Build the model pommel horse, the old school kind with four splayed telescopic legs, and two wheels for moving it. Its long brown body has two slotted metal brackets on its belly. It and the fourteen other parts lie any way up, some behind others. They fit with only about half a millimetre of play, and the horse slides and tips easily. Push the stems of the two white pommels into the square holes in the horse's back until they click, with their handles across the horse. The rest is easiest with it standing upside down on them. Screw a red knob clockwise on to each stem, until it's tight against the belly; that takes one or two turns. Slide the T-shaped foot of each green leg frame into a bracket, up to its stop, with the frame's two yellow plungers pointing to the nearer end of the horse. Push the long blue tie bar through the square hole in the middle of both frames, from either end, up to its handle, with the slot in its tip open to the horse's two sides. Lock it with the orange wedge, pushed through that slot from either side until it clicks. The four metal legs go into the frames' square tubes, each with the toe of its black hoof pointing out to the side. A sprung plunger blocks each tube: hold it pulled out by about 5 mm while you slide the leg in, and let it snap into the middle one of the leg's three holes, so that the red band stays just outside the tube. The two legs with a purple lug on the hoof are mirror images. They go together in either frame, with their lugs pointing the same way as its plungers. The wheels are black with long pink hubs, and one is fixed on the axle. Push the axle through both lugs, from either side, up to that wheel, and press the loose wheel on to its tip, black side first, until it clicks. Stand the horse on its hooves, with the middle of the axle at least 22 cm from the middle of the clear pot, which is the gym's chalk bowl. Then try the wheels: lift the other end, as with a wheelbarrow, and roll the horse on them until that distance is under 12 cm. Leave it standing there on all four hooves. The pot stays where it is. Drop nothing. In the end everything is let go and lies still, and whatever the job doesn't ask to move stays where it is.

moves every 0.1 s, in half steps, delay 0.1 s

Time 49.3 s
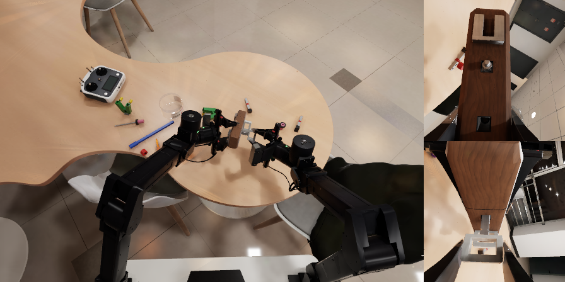C562 R532683354431527567514414549041 L521685362589531534511414550052

R473498496 L511498491
R475496495499494502490 L511498491
R476496493499494502490 L512496489
R477494491501492503490 L512496486498506496490
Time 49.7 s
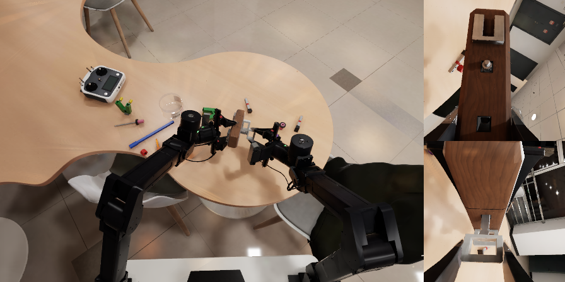C562 R532684355433528568514414549041 L520685362588532535511414550052

R478496490501492503490 L512496486499506497490
R476494489501492503490 L511496488499506497490
R476494489499492504490 L511496488499506497490
R478496490499492504490 L511496488499506497490
R478494490501492503490 L511496488499506497490
R478494490501492503490 L511496488499506497490
R478494490501492503490 L511496488499506497490
R478494490501492503490 L511496488499506497490
R478494490501492503490 L511496488499506497490
R478494490501492503490 L511496488499506497490
R485498497497492501490 L511496488499506497490
R495500504495492497490 L511496488499506497490
R489500505497492498490 L512496486499506497490
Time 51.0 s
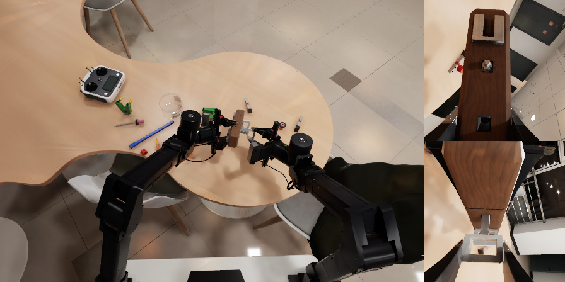C562 R532684356432530567513415550041 L520685363588531536510414551052

R484500502 L511496483499508497490
R478502500 L511498483498508499490
R474500499 L512498482498510499490
R471500500 L514498480499512497490
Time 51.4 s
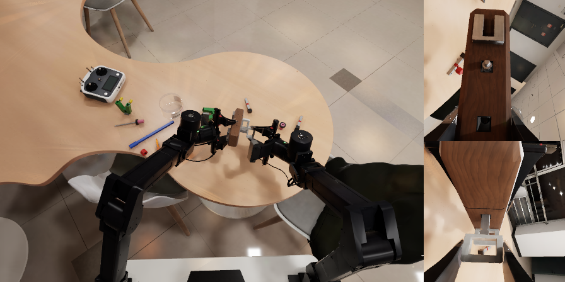C562 R532684357432531567512415551041 L520685364587532538510414551052

R470498499 L516496477499512497490
R469496496 L519494476499512497490
R466496494 L521494473499514497490
R463496494501492503490 L522494471498516496490
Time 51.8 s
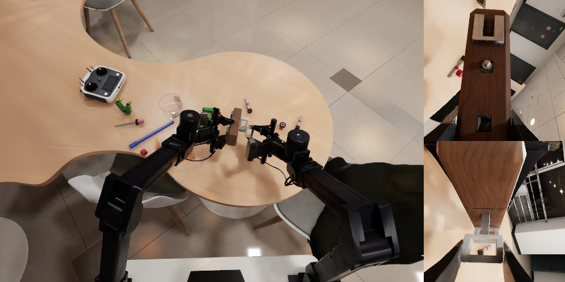C562 R531684358434531568512415551041 L519685365586532539509414550052

R460494492501492503490 L523494470499516494490
R458492491501490503490 L524492468499516494490
R457492488501488503490 L527492468499518494490
R459492486501486506490 L528492466499518494490
